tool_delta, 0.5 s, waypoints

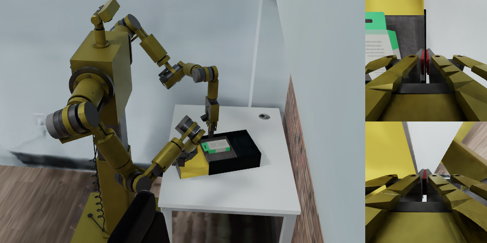R -40 1280 1529, -30 81 50, -95 -23 -21, 0. L 140 1242 1699, 0 100 0, -24 0 97, 3. Camera 1324, 0 56 83, 100 0 0

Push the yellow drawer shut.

R498471495510504493500 L500500500500499500497
